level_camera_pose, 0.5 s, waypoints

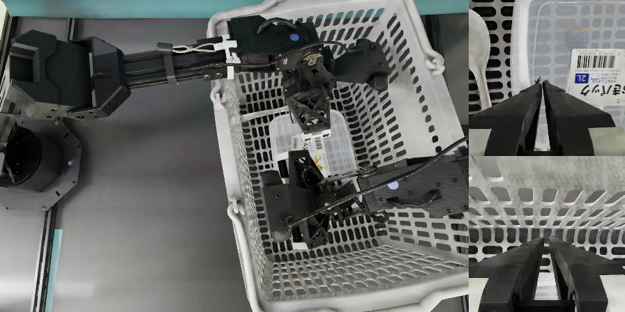R 42 570 53, -58 81 0, -17 -13 98, 0. L 113 582 213, 16 98 -12, 16 -15 -98, 0. Camera 684, -4 97 24, 100 4 0
R510643263442581500483487598000 L528645303516598488516485402000

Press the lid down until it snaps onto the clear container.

R510646263442581501483487598000 L528647304516598488517485403000
